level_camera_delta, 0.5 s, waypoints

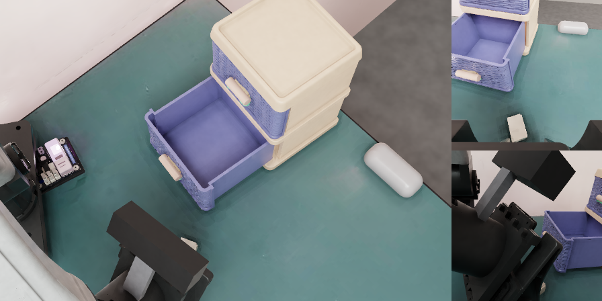R -54 687 141, 50 60 63, 79 0 -62, 44. Camera 711, 0 92 40, 100 0 0

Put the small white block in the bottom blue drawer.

R502512523507499498494
